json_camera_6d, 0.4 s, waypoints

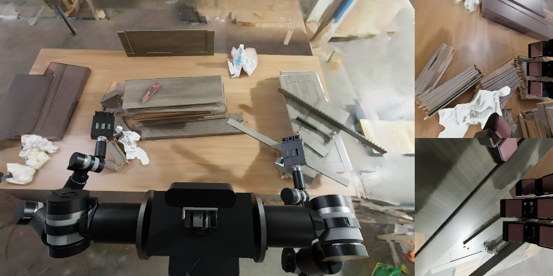R 481 79 1234, -43 -22 87, 72 -67 19, 31, tips -23 91 163, -24 142 169, -41 140 125, -38 159 99. L -567 -43 1260, 53 -20 82, 79 48 -39, 80, tips -27 -96 161, -7 -179 186, -13 -203 162, -13 -220 132. Camera 1370, 0 -43 -90
{"right": {"position": [0.481, 0.079, 1.234], "rotation": [-0.542, -0.710, -0.449, 0.721, -0.668, 0.187], "gripper": 0.031, "thumb": [-0.023, 0.091, 0.163], "index": [-0.024, 0.142, 0.169], "middle": [-0.041, 0.140, 0.125], "ring": [-0.038, 0.159, 0.099]}, "left": {"position": [-0.567, -0.043, 1.260], "rotation": [0.318, -0.854, -0.412, 0.787, 0.480, -0.387], "gripper": 0.080, "thumb": [-0.027, -0.096, 0.161], "index": [-0.007, -0.179, 0.186], "middle": [-0.013, -0.203, 0.162], "ring": [-0.013, -0.220, 0.132]}}

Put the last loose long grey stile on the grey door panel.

{"right": {"position": [0.593, 0.098, 1.227], "rotation": [-0.471, -0.778, -0.415, 0.817, -0.562, 0.128], "gripper": 0.030, "thumb": [-0.023, 0.091, 0.163], "index": [-0.023, 0.143, 0.169], "middle": [-0.041, 0.140, 0.125], "ring": [-0.038, 0.159, 0.100]}, "left": {"position": [-0.567, -0.043, 1.260], "rotation": [0.318, -0.854, -0.412, 0.787, 0.481, -0.388], "gripper": 0.079, "thumb": [-0.027, -0.096, 0.161], "index": [-0.006, -0.180, 0.187], "middle": [-0.013, -0.203, 0.162], "ring": [-0.013, -0.221, 0.132]}}
